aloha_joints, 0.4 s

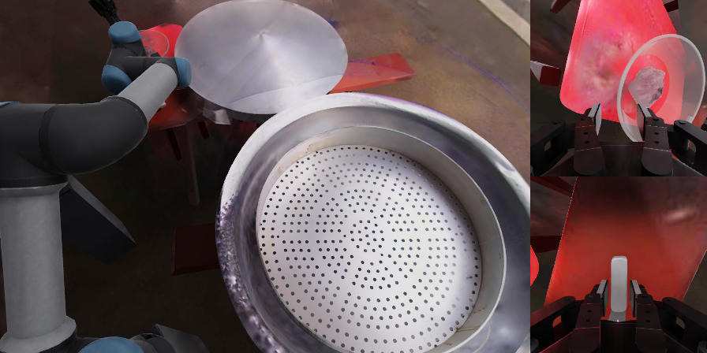R joints -132 -36 64 -118 -90 56, 425 375 -13, 0 0 -100, -13 -99 0, 23. L joints -144 -59 87 -108 -116 23, 489 693 103, 12 -44 -89, 23 -86 46, 37. Camera 228 -459 864, 31 37 -88, 77 -64 0
[-2.514, -1.022, 1.522, -1.886, -2.017, 0.409, 0.43, -2.299, -0.632, 1.116, -2.055, -1.569, 0.976, 0.27]

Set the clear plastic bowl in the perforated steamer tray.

[-2.514, -1.022, 1.522, -1.886, -2.017, 0.409, 0.43, -2.300, -0.651, 1.113, -2.032, -1.569, 0.975, 0.40]
